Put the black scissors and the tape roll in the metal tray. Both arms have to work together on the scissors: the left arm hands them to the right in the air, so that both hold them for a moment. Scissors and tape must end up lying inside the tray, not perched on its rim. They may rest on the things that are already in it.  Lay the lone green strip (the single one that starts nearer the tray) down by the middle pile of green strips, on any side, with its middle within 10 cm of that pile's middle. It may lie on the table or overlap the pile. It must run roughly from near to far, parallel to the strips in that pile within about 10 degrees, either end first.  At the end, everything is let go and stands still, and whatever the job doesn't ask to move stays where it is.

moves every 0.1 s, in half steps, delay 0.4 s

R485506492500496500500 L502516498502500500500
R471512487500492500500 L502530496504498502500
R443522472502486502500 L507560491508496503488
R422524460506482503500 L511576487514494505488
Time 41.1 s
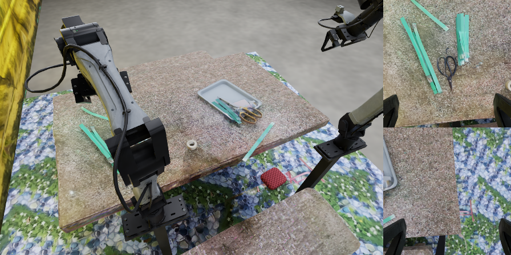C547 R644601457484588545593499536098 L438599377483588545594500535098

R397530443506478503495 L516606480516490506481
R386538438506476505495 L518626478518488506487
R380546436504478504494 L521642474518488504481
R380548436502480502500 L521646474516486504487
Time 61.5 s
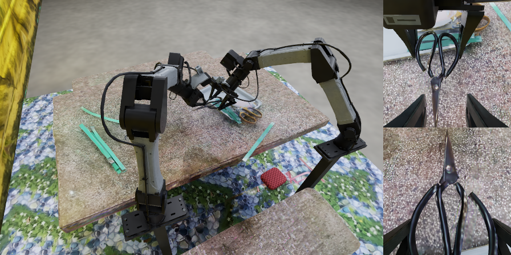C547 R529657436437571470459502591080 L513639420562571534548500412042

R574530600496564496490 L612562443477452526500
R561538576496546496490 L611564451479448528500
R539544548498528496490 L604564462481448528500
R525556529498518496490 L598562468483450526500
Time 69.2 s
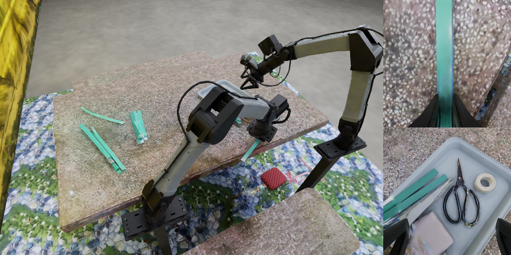C547 R561648464431572512519501598092 L575674398521593529578502438015

L367416543513464487490
L359436544513460487490
L353440545513458487490
L353436545515458487490
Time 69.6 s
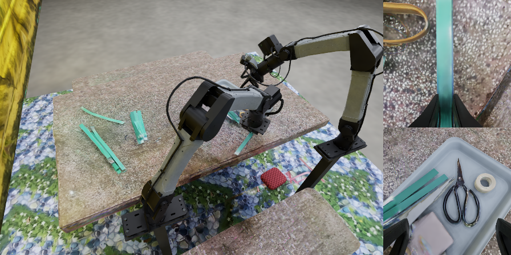C547 R561648464431572512519501598092 L564665401518594529582502443015

L354434548517458488490
L354438548519458490490
L353442545519458492490
L351446545517460494490
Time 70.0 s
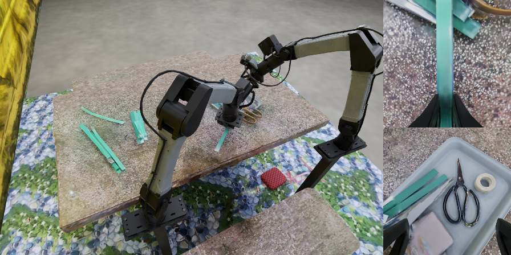C547 R561648464431572512519501598092 L538663407511594531592502462015

L351446545519460494490
L353446547519462494490
L353446545519464496490
L353446545518466498490
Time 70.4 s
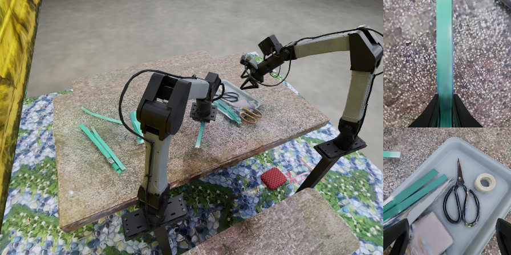C547 R561648464431572512519501598092 L511662413504594534599502485015

L359446546520468498490
L364446553520470498490
L386462553518474500490
L403482549516476500490
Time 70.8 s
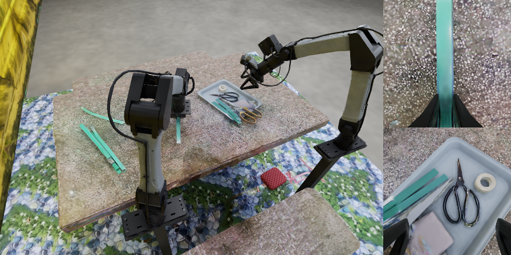C547 R561648464431572512519501598092 L480662420493594533599502513015

L440510538514488499490
L462526534516494502490
L485530527514500501490
L495538510508502501490
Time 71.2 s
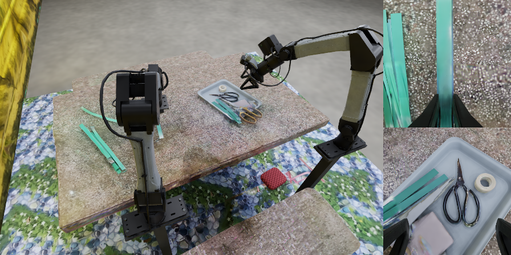C547 R561648464431572512519501598092 L460661424488593534596502529015

L498530504506502499490
L499516506508502499490
L499496510510502501490
L501492506508502501490
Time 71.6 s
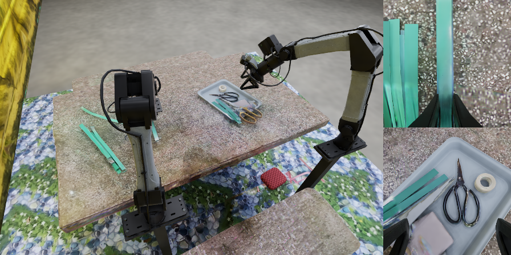C547 R561648464431572512519501598092 L454670428486592536594501534015

L502492502
L502492502
L502490500
L502490500
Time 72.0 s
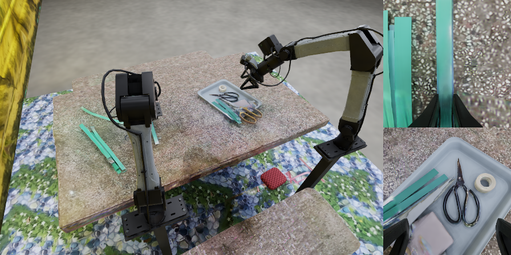C547 R561648464431572512519501598092 L453674428486592537594501533015

L502492500
L502490498
L502490498
L502490498502500498516
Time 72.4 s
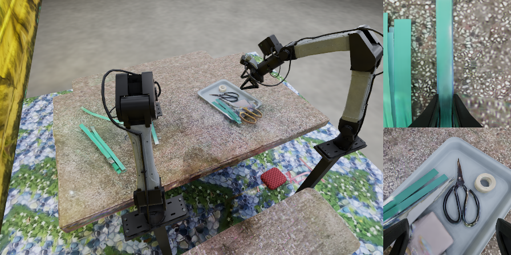C547 R561648464431572512519501598092 L453675428486591538594501533015

L502490498502500498516
L502490498502500498512
L506492501
L506492501
L506492501
